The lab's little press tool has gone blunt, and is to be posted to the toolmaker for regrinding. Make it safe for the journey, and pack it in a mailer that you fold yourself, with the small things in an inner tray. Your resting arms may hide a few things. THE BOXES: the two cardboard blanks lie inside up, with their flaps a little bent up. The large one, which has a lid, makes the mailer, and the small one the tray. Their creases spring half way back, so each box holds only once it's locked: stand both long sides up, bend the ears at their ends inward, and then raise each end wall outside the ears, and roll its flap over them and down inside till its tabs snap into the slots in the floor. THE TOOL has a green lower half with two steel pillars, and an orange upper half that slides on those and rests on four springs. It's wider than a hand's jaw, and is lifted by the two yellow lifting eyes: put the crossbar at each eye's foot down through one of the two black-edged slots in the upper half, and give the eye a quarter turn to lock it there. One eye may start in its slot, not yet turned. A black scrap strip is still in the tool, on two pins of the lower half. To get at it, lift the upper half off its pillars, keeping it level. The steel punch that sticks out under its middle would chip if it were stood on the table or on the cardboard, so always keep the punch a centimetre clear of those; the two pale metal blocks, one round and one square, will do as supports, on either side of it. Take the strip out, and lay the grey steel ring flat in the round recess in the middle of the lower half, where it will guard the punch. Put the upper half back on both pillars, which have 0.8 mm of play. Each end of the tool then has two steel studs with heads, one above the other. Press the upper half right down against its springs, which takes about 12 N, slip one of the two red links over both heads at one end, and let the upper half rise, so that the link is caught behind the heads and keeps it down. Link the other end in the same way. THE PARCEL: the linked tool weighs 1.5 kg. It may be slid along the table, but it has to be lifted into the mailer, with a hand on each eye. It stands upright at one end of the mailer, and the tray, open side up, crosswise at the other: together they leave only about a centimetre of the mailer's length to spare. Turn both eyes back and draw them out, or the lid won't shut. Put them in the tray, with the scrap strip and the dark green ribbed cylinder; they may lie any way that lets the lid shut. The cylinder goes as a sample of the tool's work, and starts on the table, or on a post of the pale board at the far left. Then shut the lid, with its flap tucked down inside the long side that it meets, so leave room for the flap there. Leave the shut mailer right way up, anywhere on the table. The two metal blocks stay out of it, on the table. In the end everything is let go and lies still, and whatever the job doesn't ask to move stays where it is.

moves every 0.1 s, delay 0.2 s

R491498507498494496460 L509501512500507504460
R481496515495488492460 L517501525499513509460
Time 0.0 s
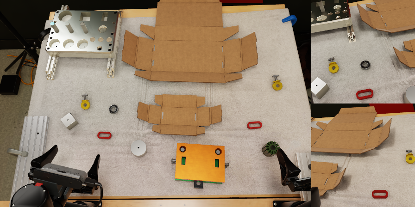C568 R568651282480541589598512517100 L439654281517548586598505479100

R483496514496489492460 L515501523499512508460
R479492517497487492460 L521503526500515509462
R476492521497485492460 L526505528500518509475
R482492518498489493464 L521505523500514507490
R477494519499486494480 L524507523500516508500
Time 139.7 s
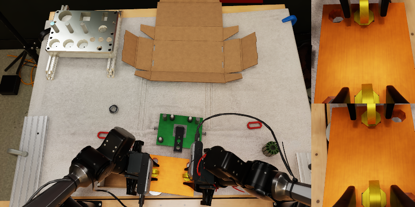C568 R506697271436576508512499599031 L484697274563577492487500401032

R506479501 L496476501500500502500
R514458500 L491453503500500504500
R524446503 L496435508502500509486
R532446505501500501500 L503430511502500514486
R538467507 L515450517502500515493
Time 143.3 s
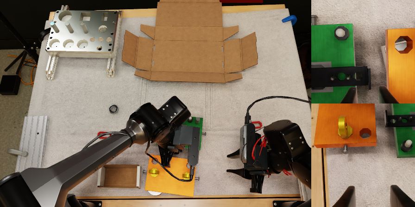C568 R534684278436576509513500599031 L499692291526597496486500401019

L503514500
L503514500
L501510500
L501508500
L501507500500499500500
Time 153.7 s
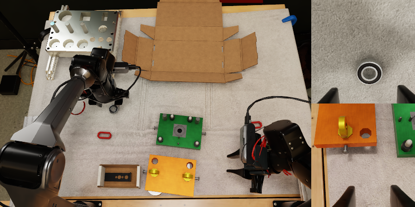C568 R534684278436576509513500599031 L446699329498600500600502498052

L502499499
L502499499
L502499499
hold
hold
hold
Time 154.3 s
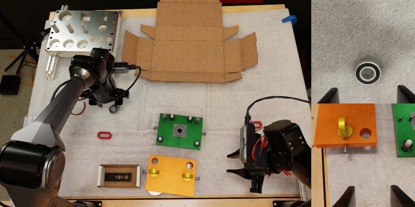C568 R534684278436576509513500599031 L446699329499600500600501498052

hold
L500508501
L500515501
L500519501
L500516501
L500514501
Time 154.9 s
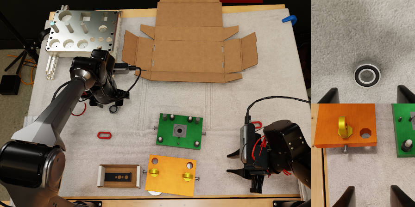C568 R534684278436576509513500599031 L446702329500600500600500498052

L500512501
L500512501
L500513500
L500512500
L500512500
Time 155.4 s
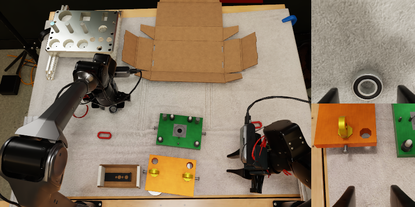C568 R534684278436576509513500599031 L446706329500600501600500498052

L500511500
L500508500
L500505500
L500504500
L500503500
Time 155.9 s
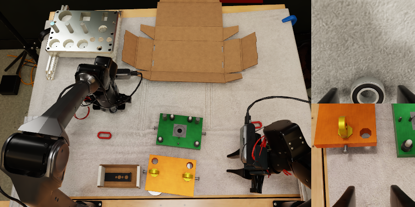C568 R534684278436576509513500599031 L446709329500600501600500498052

L500502500
hold
L500501500500500500460
L500500500500500500460
L500500500500500500471
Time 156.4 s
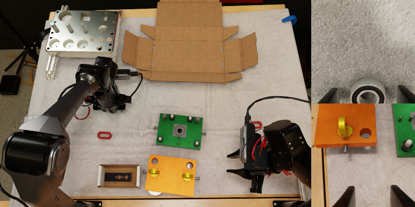C568 R534684278436576509513500599031 L446710329500600500600500498045

L500500500500500500479
L500500500500500500479
L500500500500500500479
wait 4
L500478500
L500457499
L509443496499501500490
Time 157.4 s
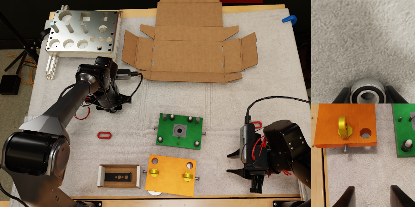C568 R534684278436576509513500599031 L446710329500600500600500498031

L519438494498502500490
L530457488496502500490
L539476483495502500490
L541490481495502500490
L542494482495501500490
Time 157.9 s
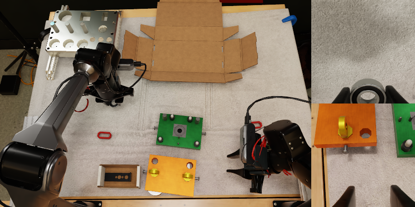C568 R534684278436576509513500599032 L454692326499600495600501495031

L542495484495501500490
L541496484495501500490
L541496483495501500490
L542496483495501501490
L541496483495501501490
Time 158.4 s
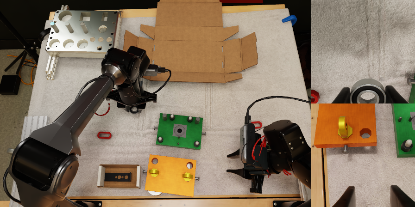C568 R534684278436576509513500599032 L470692320499599489600500492031

L542496483495501501490
L542496483495501500490
L541495483495501500490
L541496482495501500490
L540497482495501501490
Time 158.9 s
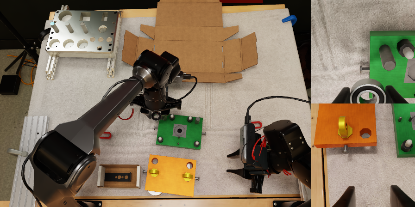C568 R534684278436576509513500599032 L486692314498599483599500489031

L537497483495501501490
L526497487496500501490
L515505492
L506511496
L503515498
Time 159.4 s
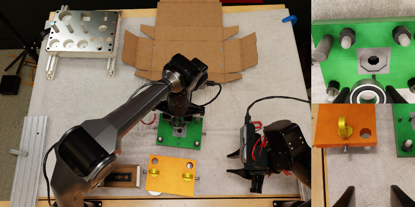C568 R534684278436576509513500599032 L500692309497597478599500487031

L503515498
L503513498
L502510498499500500490
L502509498
L502508498
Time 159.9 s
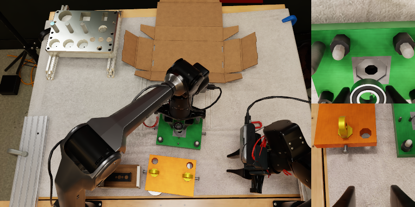C568 R534684278436576509513500599032 L501699309496597477599501487031

L502508498
L502507498
L502504498
L502502498
L502500498
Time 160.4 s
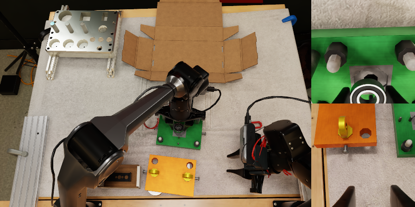C568 R534684278436576509513500599032 L501702309496597476599501488031

L501499497
L501499497
L501499497
L502499498
L501498499
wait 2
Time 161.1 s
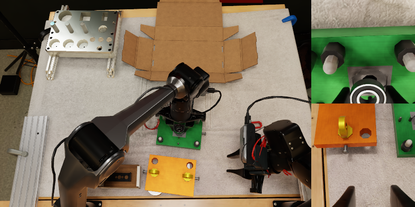C568 R534684278436576509513500599032 L501702308496597476599501487031

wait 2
L502501500
L503504500500501500490
L503505500
L503506501
L502507501
L501507501
L500506502
L500506502
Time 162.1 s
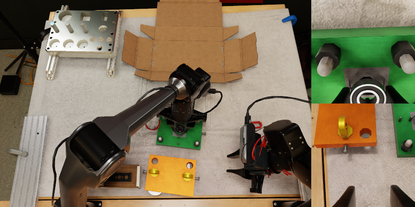C568 R534684278436576509513500599032 L502703308496597476599501487031

L500506502
L500505503
L500504504
L500503504
L500503504506500499490
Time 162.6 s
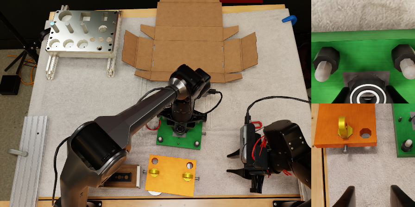C568 R534684278436576509513500599032 L502704308496597476599501487031

L500503503512500498490
L500504503518500498490
L500503503521500498490
L500502504517500498490
L500501504511500499490
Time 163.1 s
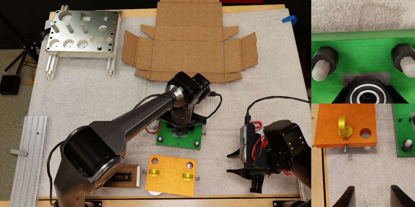C568 R534684278436576509513500599032 L502705308499599489599500487031

L500501504506500500490
L500501503503500501490
L500501502
L500501502
L500501502
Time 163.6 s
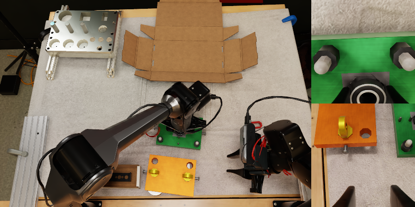C568 R534684278436576509513500599032 L502705308500600497599500487031

hold
hold
hold
L500501501501500499514
L499500500501500499511
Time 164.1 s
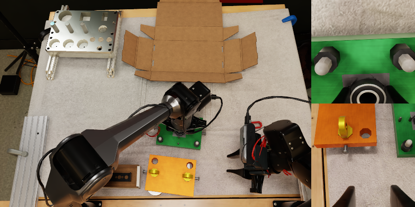C568 R534684278436576509513500599032 L502705308499600499599500486031

L499480500501500499508
L498458499
L498462499
L499474499
L498490499
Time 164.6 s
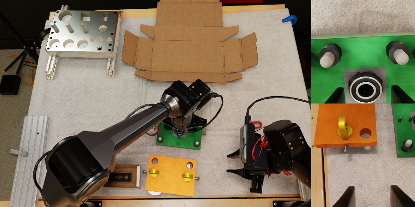C568 R534684278436576509513500599032 L502698309501600500599499486041

L498496498
L498496498
L498496499
L499496499
L500497500
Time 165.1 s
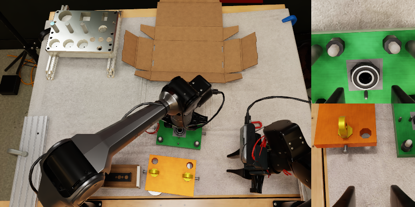C568 R534684278436576509513500599032 L502696308501600500599499486041

L500498501
hold
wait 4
L496495495500507497493
L493491490500515494493
L490489486500521491500
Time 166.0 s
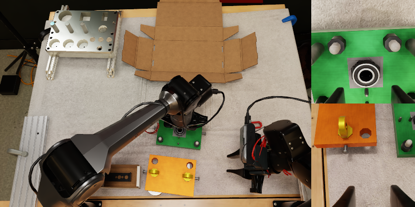C568 R534684278436576509513500599032 L502695308500600500599499486040

L490490484499524490500
L490491484500524489500
L490491484501524489500
L491490484502524488500
L491490484502524488500
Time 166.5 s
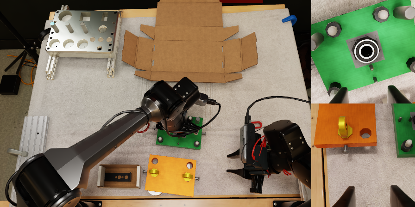C568 R534684278436576509513500599032 L498690303511599499591490459035

R486502496 L492491484502523489500
R472504492 L492492485503522489500
R473504493 L495495488502516491500
R470505494 L494496488503516491500
R467506493 L493497486503517491500
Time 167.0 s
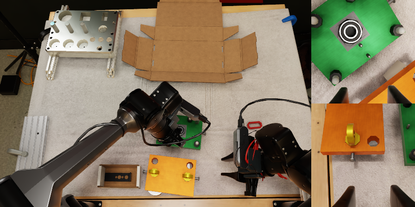C568 R529684275435576508511499599032 L494684297525597497572480434035

R472506494 L494498488503515492500
R470507495 L493499487503516491500
R466507494500502500500 L492500486504517490500
R471505495 L494501488503514492500
R481500500 L494502486505516491500
